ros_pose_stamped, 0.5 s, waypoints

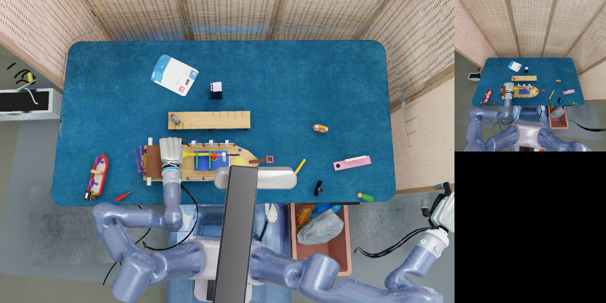R 249 -600 359, 53 24 -81, 77 -54 34, 39, tips -34 80 132, -33 140 133, -28 83 92, -42 84 79, -72 98 93. L 367 211 125, 0 -9 -100, 100 5 -1, 22, tips 17 82 123, 14 128 125, 15 85 84, 29 85 71, 58 99 87. Camera 167 9 1422, 17 1 -99, 6 -100 0
right_pose: {position: {x: 0.2488, y: -0.6005, z: 0.3589}, orientation: {x: 0.824, y: 0.476, z: 0.305, w: 0.031}}
right_gripper: {position: 0.0386}
right_thumb: {thumb_x: -0.0343, thumb_y: 0.0800, thumb_z: 0.1319}
right_index: {index_x: -0.0327, index_y: 0.1396, index_z: 0.1328}
right_middle: {middle_x: -0.0278, middle_y: 0.0834, middle_z: 0.0920}
right_ring: {ring_x: -0.0419, ring_y: 0.0840, ring_z: 0.0785}
right_little: {little_x: -0.0717, little_y: 0.0976, little_z: 0.0927}
left_pose: {position: {x: 0.3671, y: 0.2106, z: 0.1251}, orientation: {x: 0.688, y: 0.724, z: -0.035, w: 0.030}}
left_gripper: {position: 0.0225}
left_thumb: {thumb_x: 0.0166, thumb_y: 0.0820, thumb_z: 0.1232}
left_index: {index_x: 0.0137, index_y: 0.1280, index_z: 0.1249}
left_middle: {middle_x: 0.0150, middle_y: 0.0851, middle_z: 0.0844}
left_ring: {ring_x: 0.0291, ring_y: 0.0850, ring_z: 0.0709}
left_little: {little_x: 0.0578, little_y: 0.0988, little_z: 0.0873}

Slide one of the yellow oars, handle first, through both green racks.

right_pose: {position: {x: 0.2487, y: -0.6005, z: 0.3588}, orientation: {x: 0.824, y: 0.476, z: 0.304, w: 0.031}}
right_gripper: {position: 0.0432}
right_thumb: {thumb_x: -0.0341, thumb_y: 0.0806, thumb_z: 0.1316}
right_index: {index_x: -0.0326, index_y: 0.1388, index_z: 0.1326}
right_little: {little_x: -0.0716, little_y: 0.0975, little_z: 0.0925}
left_pose: {position: {x: 0.3698, y: 0.1965, z: 0.1268}, orientation: {x: 0.689, y: 0.723, z: -0.033, w: 0.030}}
left_gripper: {position: 0.0070}
left_thumb: {thumb_x: 0.0167, thumb_y: 0.0816, thumb_z: 0.1234}
left_index: {index_x: 0.0137, index_y: 0.1278, index_z: 0.1248}
